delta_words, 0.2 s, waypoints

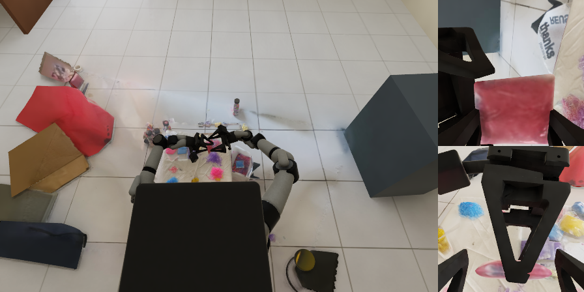R -27 1026 636, -93 34 -16, -17 0 99, 72. L -38 1049 638, 91 42 5, -42 90 -8, 50. Camera 1420, 1 85 52, 100 -1 0

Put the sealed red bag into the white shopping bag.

R down 2 near 2 cw 1 open 1 L right 1 away 1 tipaway 0 close 10
